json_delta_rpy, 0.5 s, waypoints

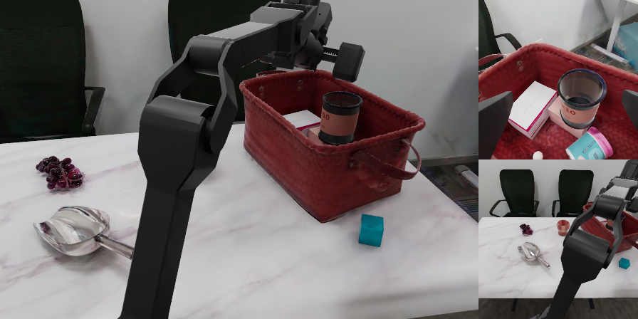R 335 -509 274, 49 -75 -45, -85 -52 -5, 86. Camera -263 9 529, 74 -42 -53, -49 -87 0

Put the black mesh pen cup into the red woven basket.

{"arm": {"position": {"x": -20.7, "y": 30.8, "z": 26.5}, "rotation": {"roll": 0.1, "pitch": 0.5, "yaw": 0.0}, "grip": 0.99}}
